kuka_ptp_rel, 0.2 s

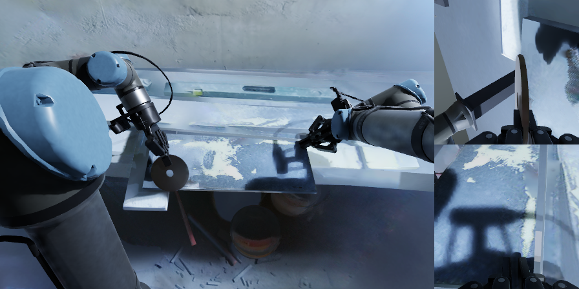R joints -90 -120 -109 -52 138 -104, 534 -238 770, -11 76 -64, 99 14 0, 10. L joints -78 -117 -96 -106 72 -81, 434 177 814, -64 -43 -64, 70 1 -71, 7. Camera 80 0 1477, 53 5 -85, 5 -100 -3

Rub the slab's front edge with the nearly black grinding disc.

R: PTP_REL {A1 0.06, A2 0.01, A3 -0.03, A4 0.09, A5 0.01, A6 0.09}
R: GRIP(10.9)
L: PTP_REL {A1 -1.15, A2 -0.05, A3 0.07, A4 0.23, A5 -0.87, A6 -0.79}
L: GRIP(0.0)
